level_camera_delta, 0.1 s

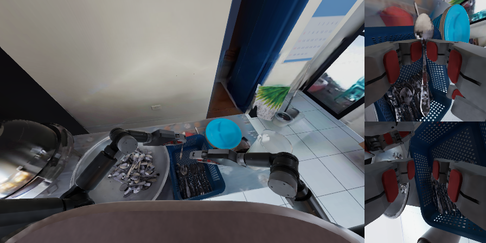R 69 678 293, -62 71 34, 74 67 -4, 43. L 5 703 416, 63 70 35, 76 -65 -8, 12. Base. Head 0 50. Camera 881, 0 77 63, 100 0 0

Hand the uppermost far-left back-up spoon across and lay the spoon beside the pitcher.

R490498502501501500498 L498503499500500501499 B500500500
